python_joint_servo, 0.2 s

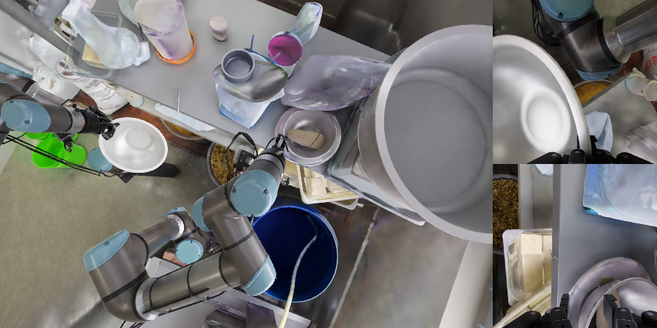R joints 73 -96 73 -94 -78 56, 553 -273 564, 49 7 -87, 81 33 48, 40. L joints 16 -136 102 -54 -77 -59, 219 249 422, 21 10 -97, 24 96 16, 5. Camera 413 -270 1187, 6 6 -100, 70 -72 0
right.servo_j([1.282, -1.677, 1.271, -1.635, -1.366, 0.976])
right.gripper.move(0.040)
left.servo_j([0.276, -2.367, 1.787, -0.951, -1.338, -1.032])
left.gripper.move(0.005)

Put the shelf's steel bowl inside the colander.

right.servo_j([1.188, -1.551, 1.044, -1.440, -1.341, 1.049])
left.gripper.move(0.000)
